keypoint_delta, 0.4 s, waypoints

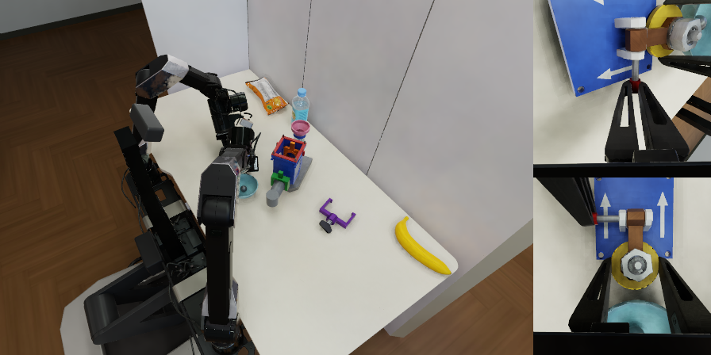R -81 790 702, -3 80 61, 100 -1 6, 47. L -128 786 752, 21 80 -56, 3 -58 -82, 9. Camera 831, 0 77 64, 100 0 0

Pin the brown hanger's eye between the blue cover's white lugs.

R500500500544500502456500498 L508500499500505505500499498
